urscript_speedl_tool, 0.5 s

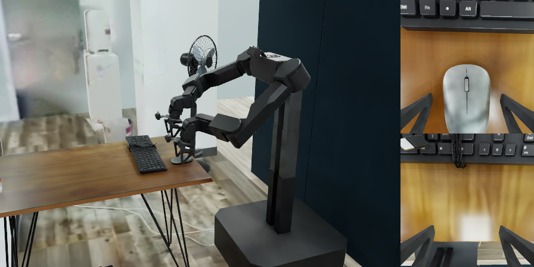R -157 715 1955, -21 97 -8, -34 0 94, 84. L -98 771 1762, -28 95 -10, -34 0 94, 89. Camera 795, 0 34 94, 100 0 0

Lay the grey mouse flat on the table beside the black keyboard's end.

speedl(in_tool([0.000, 0.000, 0.000, 0.00, 0.00, 0.00]), a=5) # right
rq_move(40) # right
speedl(in_tool([-0.002, 0.000, 0.011, 0.00, 0.00, 0.00]), a=5) # left
rq_move(26) # left
